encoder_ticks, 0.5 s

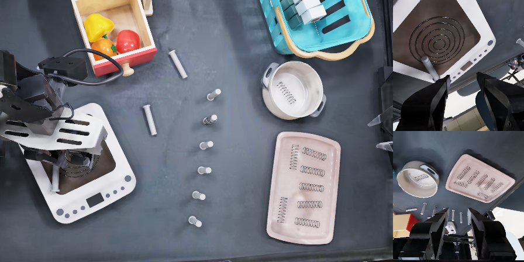R joints 15 -42 50 2 53 -2, -71 -239 175, -14 45 -88, -96 -29 0, 32. L joints -6 -31 63 -32 42 -62, -109 258 97, -40 -27 -88, -18 -92 36, 34. Camera -120 202 715, 10 -22 -97, -3 -97 22
2217,1568,2620,2070,2646,2021,32,1979,1695,2767,1684,2530,1348,34

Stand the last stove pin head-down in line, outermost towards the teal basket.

2217,1568,2620,2070,2646,2021,32,2031,1676,2764,1670,2660,1260,34
